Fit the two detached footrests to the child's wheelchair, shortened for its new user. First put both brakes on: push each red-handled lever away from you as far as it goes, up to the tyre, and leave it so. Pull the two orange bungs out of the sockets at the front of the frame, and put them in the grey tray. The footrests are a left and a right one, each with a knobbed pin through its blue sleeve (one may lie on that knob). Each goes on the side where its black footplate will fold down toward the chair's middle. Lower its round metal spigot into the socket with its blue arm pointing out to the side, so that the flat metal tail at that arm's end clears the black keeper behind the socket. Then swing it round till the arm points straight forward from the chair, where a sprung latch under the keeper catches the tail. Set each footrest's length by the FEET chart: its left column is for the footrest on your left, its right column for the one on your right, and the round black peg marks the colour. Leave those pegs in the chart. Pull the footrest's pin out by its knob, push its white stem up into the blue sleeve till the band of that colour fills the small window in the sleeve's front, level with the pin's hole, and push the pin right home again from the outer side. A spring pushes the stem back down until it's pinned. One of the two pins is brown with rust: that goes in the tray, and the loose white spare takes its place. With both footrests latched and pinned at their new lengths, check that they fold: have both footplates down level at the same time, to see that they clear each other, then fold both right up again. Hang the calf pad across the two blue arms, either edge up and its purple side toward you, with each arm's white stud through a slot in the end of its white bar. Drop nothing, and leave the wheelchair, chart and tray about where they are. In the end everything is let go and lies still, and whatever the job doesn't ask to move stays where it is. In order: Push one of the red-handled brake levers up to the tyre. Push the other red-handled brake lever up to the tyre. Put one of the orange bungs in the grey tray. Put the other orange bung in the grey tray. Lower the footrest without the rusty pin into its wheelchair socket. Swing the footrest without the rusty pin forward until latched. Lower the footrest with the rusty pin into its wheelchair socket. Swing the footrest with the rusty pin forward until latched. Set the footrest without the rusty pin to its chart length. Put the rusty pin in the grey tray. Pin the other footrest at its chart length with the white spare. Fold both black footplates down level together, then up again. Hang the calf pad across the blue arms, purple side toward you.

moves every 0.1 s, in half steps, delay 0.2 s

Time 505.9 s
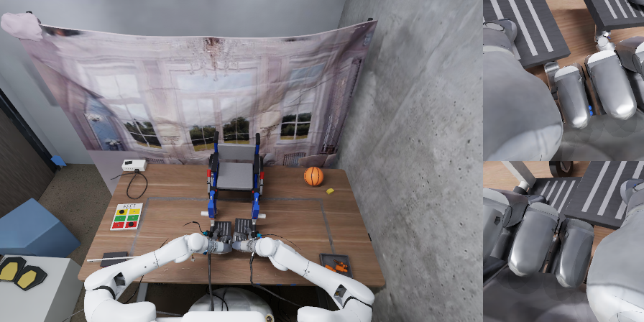C548 R510790394477520595580448531030e605732303 L487799395528521594578553465031e392728307

R504506498 L496508496
R503506496 L496508496
R503506496 L496506496
R502506499 L496506496
R501506497 L496506497
R503506496 L498506496
R504506498 L498506496
R501506497 L498504496
R501506497 L498504496
R504506498 L498504496
R503506496 L498504496
R501506497 L498504496
R501506497 L498504496
R504506498 L498504496
R504506498 L499504498
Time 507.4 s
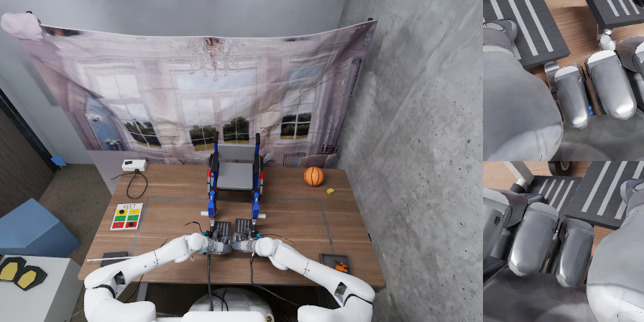C548 R510791394476521595579447531030e606730304 L486800395528521594577554465031e392727308

R501506497 L499504498
R510492493498494501500 L495488494499504498500
R517480489499486503500 L489474492498508496500
R516460492496492511500 L491454495496504488500
R512444501495502518500e531450496 L496440504497498481500e472462494
R513436505496504520500e531448491 L488430512498496479500e470460488
R524436508498504519500 L483428515498496479500
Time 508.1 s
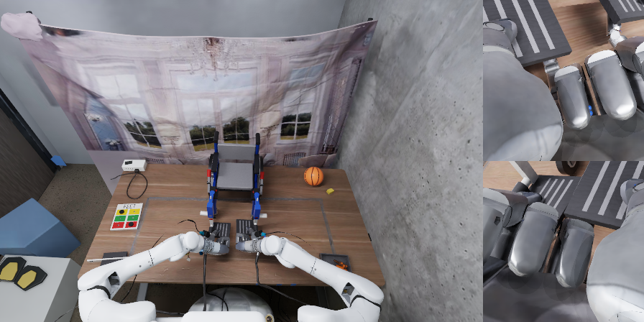C548 R512787392471523593580453537030e611725302 L484797392532524592578548460031e388724306

R535444507496506520500 L470436515498494479500
R544452507497506521500 L462442514498494479500
R550466507496506520500 L455456513498494479500
R555478507495508518500 L453466514499494480500
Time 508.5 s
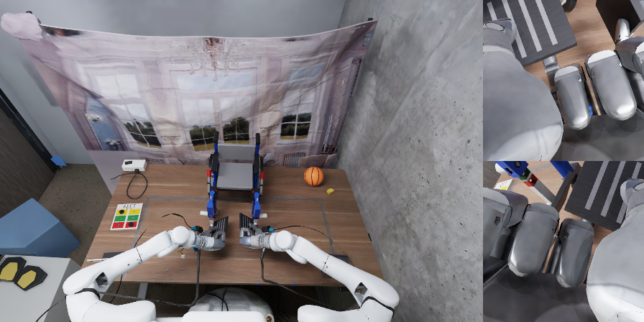C548 R516775392469522593587467537030e617716298 L480786392532524592586533461031e383717302

R549488505496506515500 L457478512498494483500
R544496503497506513500 L463484511498496487500
R528502502496504506500e505498482 L480490510501498493500
R514506502e500508491 L491492509
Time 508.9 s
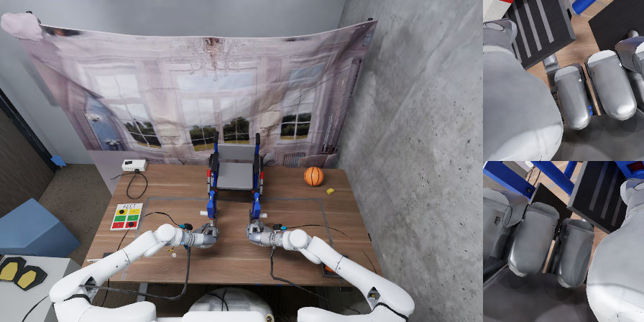C548 R524770392470520593592481534030e621709293 L473781393533523592591520463031e379713297

R508506503 L494492510
R508506503 L494492510
R508506503 L494492510
R508506503 L494492510
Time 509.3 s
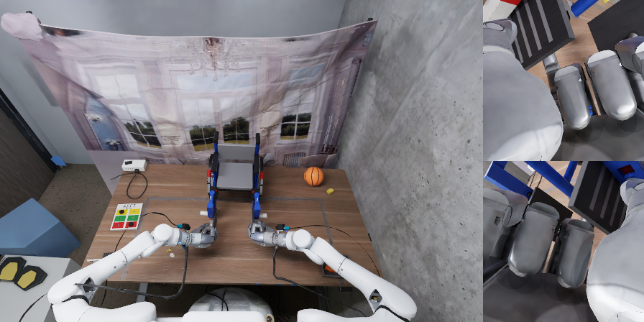C548 R525770392470521593593483534030e622708291 L472781392533522592591518462031e378713296

R507506501 L494494510
R507504501 L494494510
R507504501 L494494510
R507504501 L495494509
R507504501 L495494507
R507504501 L495494507
R507504501 L495494509
R507504501 L495494509
R507504501 L495494509
R507504501 L495494509
R500500487 L504496496501498502500
R492496470 L512496483499496503500
R488490439499498498500 L512508452
R485482416500496500500 L511522423
R470478408504486512508 L476530420486486489509
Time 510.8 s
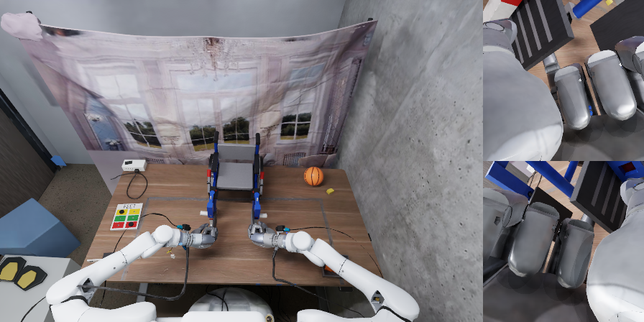C548 R525769389471521594593482532030e622706289 L472780391530522593592519465031e377711294

R456480406506480522508 L443522434478472478509
R443484390509468536513 L430514458479470479509
R432482375510460548510 L439514467480474481505
R431488396510458551514e468648431 L455506476483478484505
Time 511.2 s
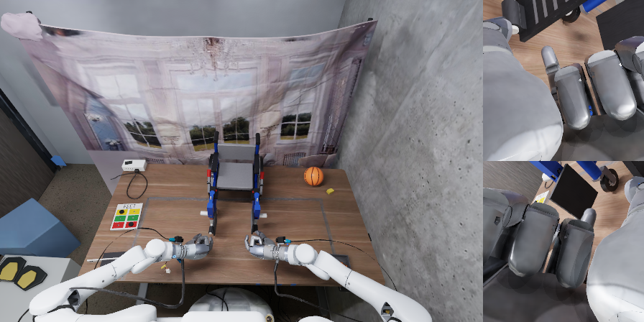C548 R520764374461513591591488541039e623704280 L463784380520529594597509477040e374706285

R429484428510460553510e445678451 L457506477487480487500
R429470473513466554509 L449506474484476481507
R430468499516466550505 L435508472480470478505
R445472511512474539500e431580572 L408510467473460473509e500492422
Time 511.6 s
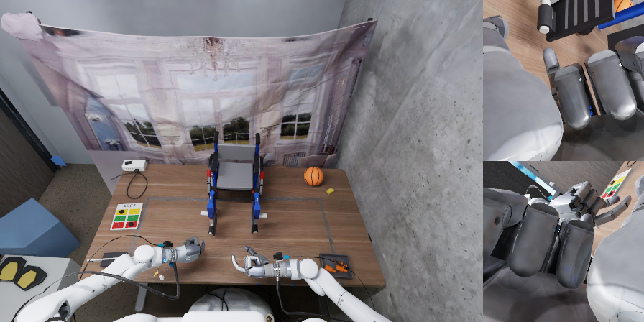C548 R508763355437493577576510564053e619724270 L454785377510536593599499490045e372703278

R459478516511482526500e457534579 L388512462466452468507e504518391
R478486509506488513500 L361514457461442461511e510540366
R487492502503494505500 L338514457461434461508e515542363
R495492498 L340510461464438467511
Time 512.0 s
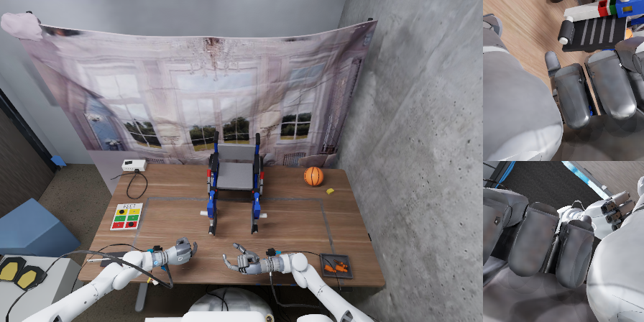C548 R498759355429469563559523577057e606741281 L444787373499547588599486508055e372704268

R496490497e514478524 L365506466469446469508
R496490497e517472530 L377504472472450469511
R498492496 L377508472470450470508
R497494499 L375508472471450472510
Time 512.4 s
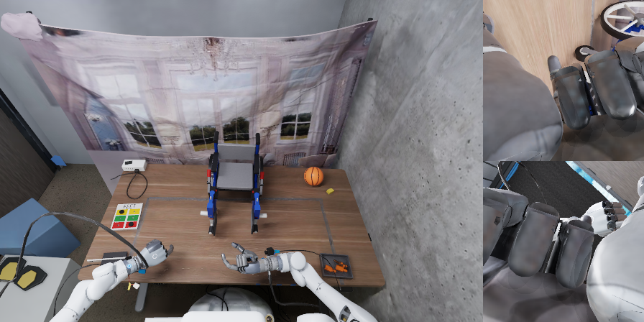C548 R496758356428468562557524579057e606740285 L412790365481574565577471557070e375709246

R500496500 L375508472471450472507
Re515472526 L376510470471450472507
Re518468531 L374510471471450472505
L375510472471450472500
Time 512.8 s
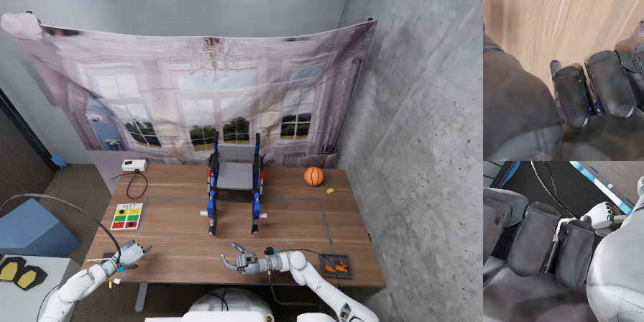C548 R496758355428467561556524579057e607739287 L389792359480590538546474585082e376709242

L376510474469450473500
L389508479472458476500
Re510478520 L403508479476462478500
Re511476523 L429508484484472486500e497510526
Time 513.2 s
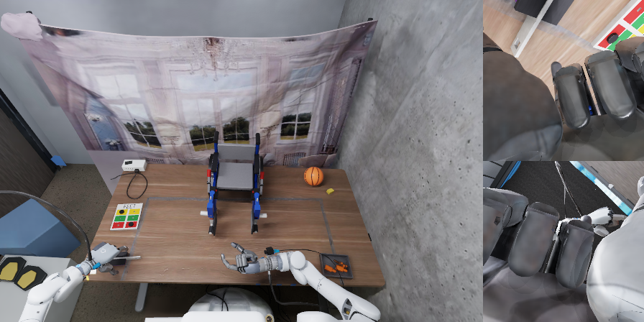C548 R496758355428467561556523580057e608736290 L365794353492599512510489599085e375708246

L451510486489482492500e502516517
L481502498496490493500
L495500503
L504500503
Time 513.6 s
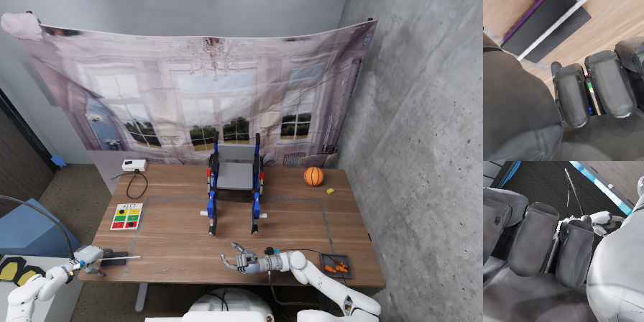C548 R496758355428467561556523579057e609734293 L352796350500600500492500600085e374708251

hold
hold
hold
hold
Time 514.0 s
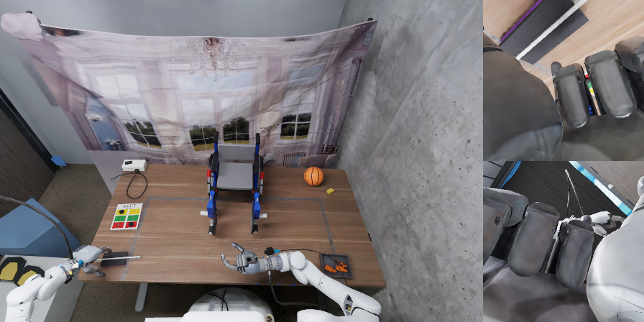C548 R496758355428467561556523579057e609733293 L352795350500600500491500600085e374708252

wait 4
L507508514
L516516528
L528528548501500502500
L537536562
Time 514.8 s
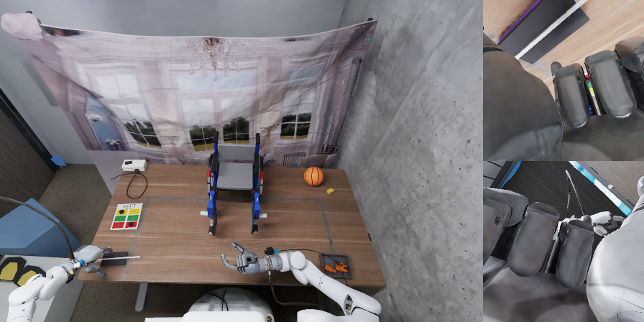C548 R496758355428467561556523579057e609733293 L353797351501600500491500600085e374709253

L533542548e507538532
L520544531e510544524
L508540516
L503532510
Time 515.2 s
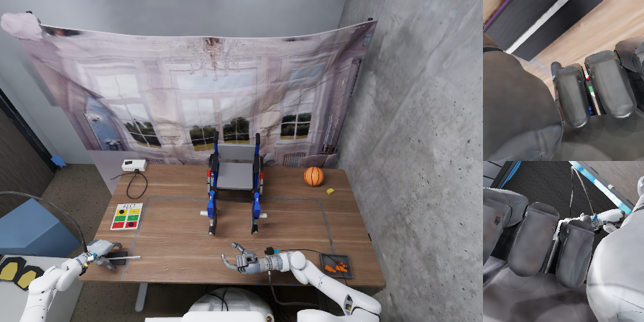C548 R496758355428467561556523579057e609733293 L358803360500600500491500600085e374712258

L499520503500500500460
L500508500500500500460
L498500501501500502460
L497498499501500502460
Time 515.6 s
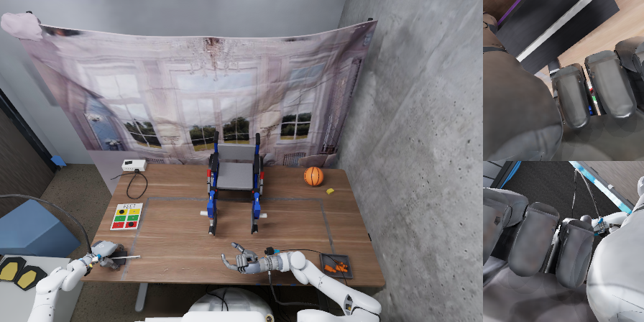C548 R496758355428467561556523579057e609733293 L359810362500600500491500600064e376718261

L499498498500500500460
L500498500500500500460
L498500501
hold
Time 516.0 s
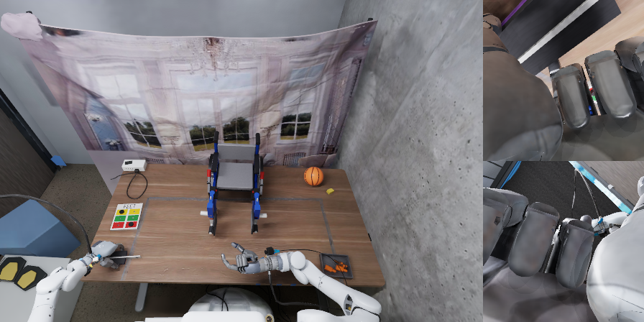C548 R496758355428467561556523579057e609733293 L359810362500600501491499600059e376717260

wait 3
R505494511500500500511 L500480500
R512490521500500500511 L500460500
R520488531502500499520 L528436502499498494490
R524486535501500497516e506476526 L554424500500498487490
R521486534501500497509e505474529 L596428500500498478490
R518488527 L622438498498494470490e514514442
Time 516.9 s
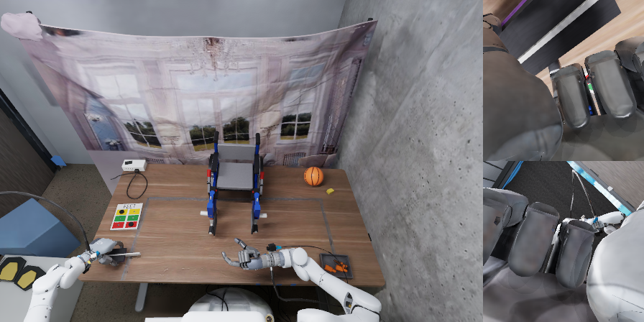C548 R499756360428467561557524579078e609732295 L362801362503600500489500599059e375715256

R508496512 L639440496497496466490e515520450
L638438499497498466490
Re501488515 L637438502496502464490
Re502484517 L639442501493504463490
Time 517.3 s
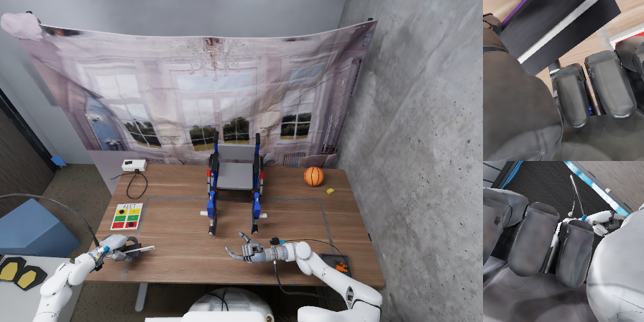C548 R502754365428467561557523579083e610729298 L382790362522598499486504599059e377716247

L638444499491508464490
L640444498490512462490
L639444501489514463490
L639444501489518463490
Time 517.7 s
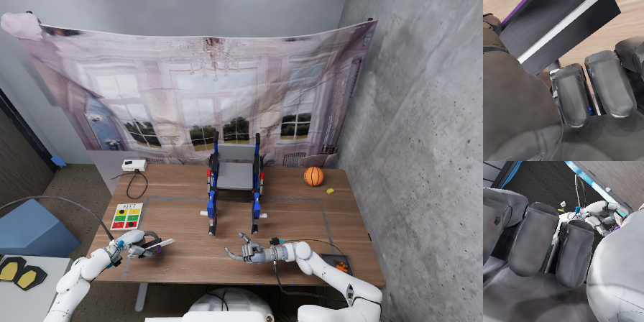C548 R502754364428467561557523579083e610727300 L412776363549587493491513599059e378717246

Re502486517 L638444499489522463490
Re502484517 L639444501487526464490
L639444501488530466490
L637444502488534466490e508536589
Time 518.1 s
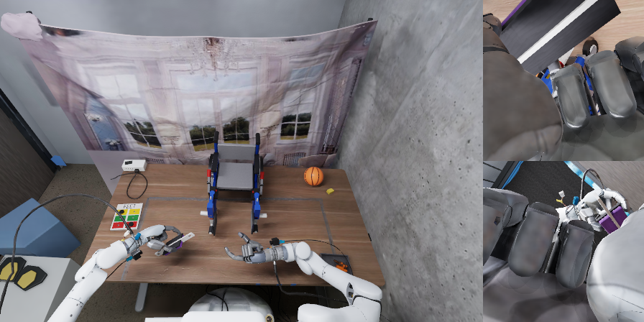C548 R502754364428467561557523579083e611726301 L440764363569569479507522597059e377718254

L637444502487538469490e524562599
L638438508488538466490
L621440510492536470490
Re500488513 L605450510494532474490
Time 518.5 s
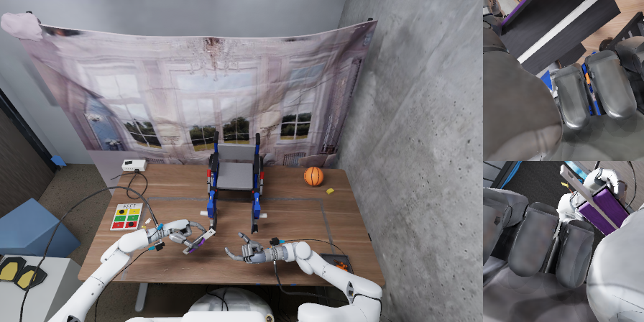C548 R502754364428468561557523579083e611725302 L466753363576548456535527590059e379724271

Re500488513 L574462510496522482490
L552472506496514487490
L524486504497506495490
L511494499
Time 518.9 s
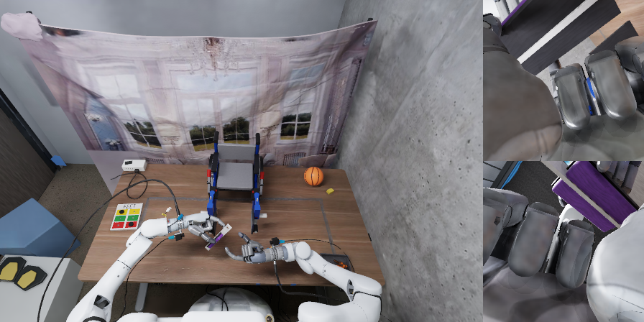C548 R502754364428467561557523579083e611724304 L483746364572535440554525580059e387735286

hold
hold
hold
hold
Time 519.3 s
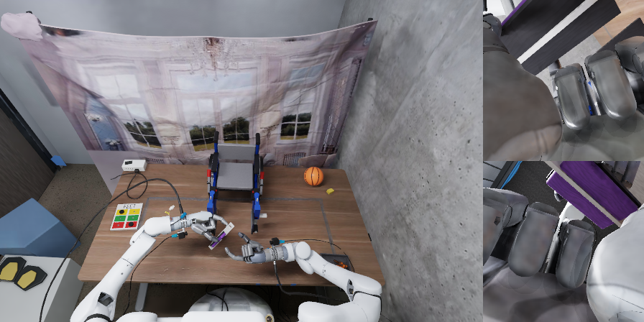C548 R502754364428468561557523579083e611724304 L486744364572533438557524579059e389736289

R485500496
R471502492
R447502484499496503500
R435502481
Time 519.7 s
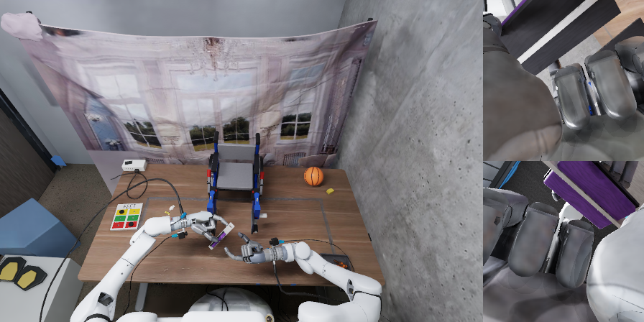C548 R501754364428468561557522579083e610724304 L486744364572533438557524579059e389736289

R439496494
R453488508
R465484515
R473482518
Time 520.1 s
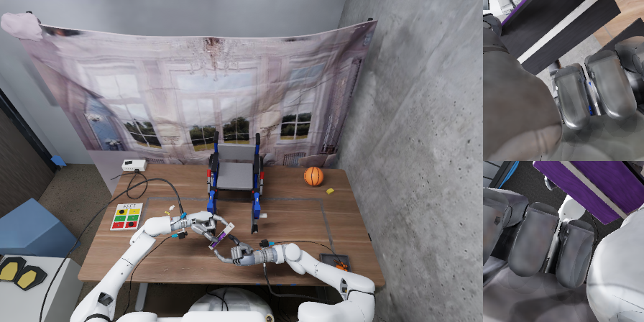C548 R491755362427468560556523580083e607727306 L486744364572533438557524579059e389736289

R486488512503498501460
R494494505502498499460
R498498501500500500460
R498498501500500500460
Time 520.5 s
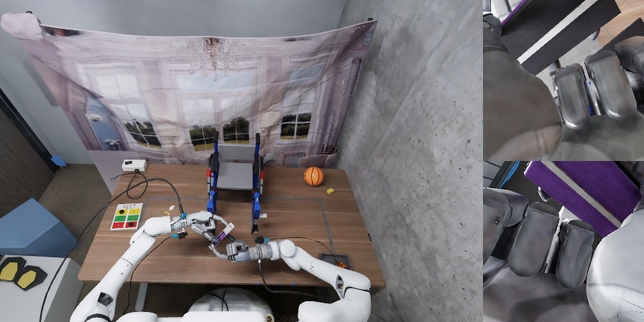C548 R486753365427467560555523580060e605728309 L486744364572533438557524579058e389736289

R498498501500500500460
R498498501500500500460
hold
hold
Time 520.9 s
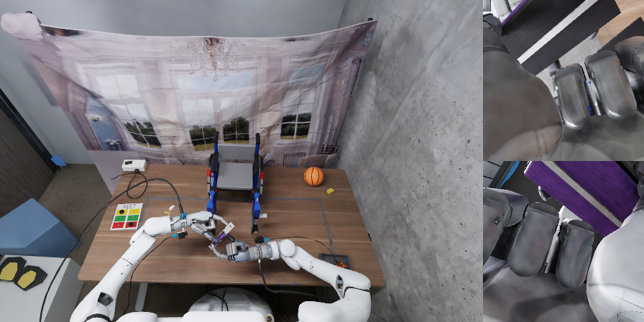C548 R486753365427467560555523580058e605728309 L486744364572533438557524579058e389736289

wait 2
L500502500500502500533
L500502500500502500533
L500500500500500500526
L500498504502498499505
hold
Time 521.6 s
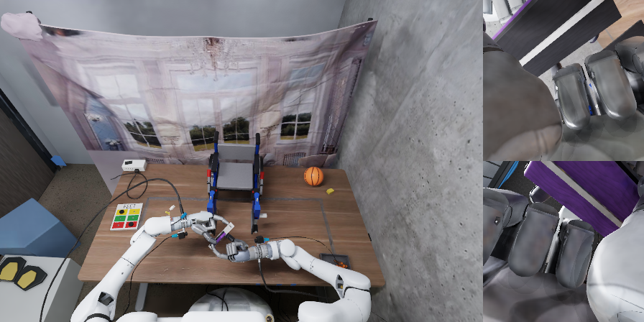C548 R485753365427467560555523580058e605728309 L486744364571532437558525578083e389736289

hold
hold
L487494511
L475488521
L455480544503498501500
